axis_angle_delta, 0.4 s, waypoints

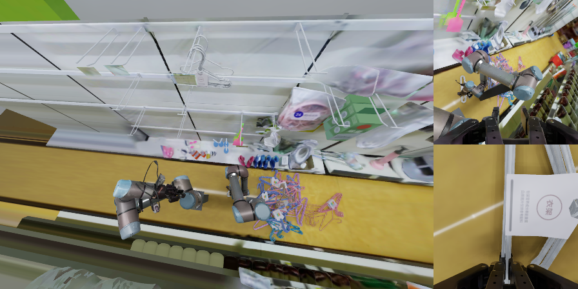R 140 -64 18, -17 8 -98, -44 -90 0, 5. L 53 253 1131, 0 -71 -71, -51 -61 61, 36. Camera 81 2 1898, 37 10 -92, 11 -99 -6

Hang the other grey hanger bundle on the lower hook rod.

right position: 2.7 2.4 16.1; rotation: -0.58 -0.66 0.47 15.2; gripper: 0.0
left position: 0.0 0.0 0.0; gripper: 3.7
